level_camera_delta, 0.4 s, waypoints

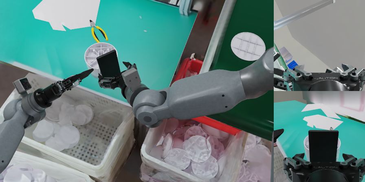R -97 759 500, -44 47 76, 86 0 50, 101. L -151 632 403, 85 -45 28, -17 -74 -65, 100. Camera 865, 0 88 47, 100 0 0

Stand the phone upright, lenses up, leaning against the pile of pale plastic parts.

R519485464500500500501 L499500500500500501501
